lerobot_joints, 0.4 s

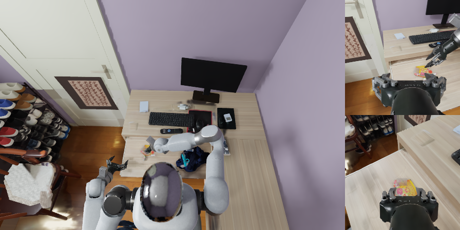R joints 15 85 -87 91 109 -24 31, 434 191 82, 30 45 -84, 83 -55 0, 61. L joints 128 -72 -75 -137 -28 31 30, 305 346 202, 80 -20 -57, -25 -97 -2, 102. Camera -100 -45 1422, 53 3 -85, 2 -100 -2
{"right_j1.pos": 15.3, "right_j2.pos": 84.7, "right_j3.pos": -87.5, "right_j4.pos": 90.9, "right_j5.pos": 108.9, "right_j6.pos": -23.6, "right_j7.pos": 30.5, "right_grip.pos": 60, "left_j1.pos": 128.0, "left_j2.pos": -72.5, "left_j3.pos": -75.0, "left_j4.pos": -136.6, "left_j5.pos": -27.5, "left_j6.pos": 30.8, "left_j7.pos": 30.4, "left_grip.pos": 100}

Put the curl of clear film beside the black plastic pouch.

{"right_j1.pos": 12.8, "right_j2.pos": 85.8, "right_j3.pos": -87.1, "right_j4.pos": 88.4, "right_j5.pos": 106.6, "right_j6.pos": -23.7, "right_j7.pos": 29.4, "right_grip.pos": 61, "left_j1.pos": 128.0, "left_j2.pos": -72.5, "left_j3.pos": -75.0, "left_j4.pos": -136.6, "left_j5.pos": -27.5, "left_j6.pos": 30.8, "left_j7.pos": 30.4, "left_grip.pos": 100}
